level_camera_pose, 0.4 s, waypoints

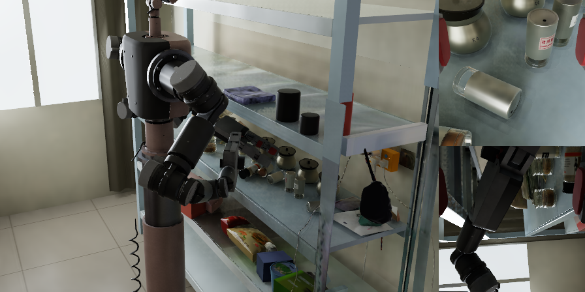R 61 674 1795, 12 9 99, -6 99 -8, 106. L 214 751 1921, 84 45 -31, -37 4 -93, 106. Base. Camera 869, 0 34 94, 100 0 0
R515669699512509599494599492106 L553688730584545469463504407106 B500500500

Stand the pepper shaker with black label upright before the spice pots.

R515669699512508599494599492106 L554688730 B500519500
